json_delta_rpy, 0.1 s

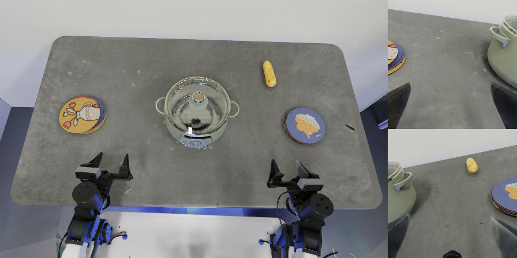R 240 -291 151, 96 16 -25, 9 -96 -27, 88. L 243 276 132, 94 -11 -31, -6 -98 17, 88. Camera 10 30 944, 39 -2 -92, 3 -100 3

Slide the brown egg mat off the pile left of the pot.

{"right": {"position": {"x": 5.8, "y": -6.0, "z": -2.6}, "rotation": {"roll": -0.9, "pitch": 2.6, "yaw": 2.9}}, "left": {"position": {"x": 4.6, "y": 3.7, "z": -2.2}, "rotation": {"roll": 0.2, "pitch": 2.1, "yaw": 3.3}}}
